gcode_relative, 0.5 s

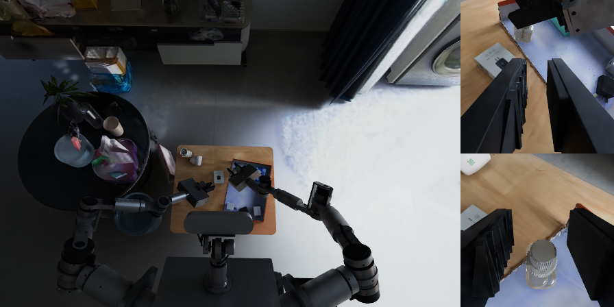R 519 -48 78, 61 48 -63, 63 -77 2, 40. L 394 66 155, 40 -64 -66, -70 -68 22, 14. Camera 63 -20 1529, 35 -1 -94, 2 -100 1

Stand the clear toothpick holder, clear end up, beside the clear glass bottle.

T1 G91 G1 X-0.4 Y-0.3 Z20.2 A0.0 B0.0 C0.0 S38.0
T2 G91 G1 X20.1 Y-6.2 Z-17.8 A3.1 B0.0 C2.8 S14.2
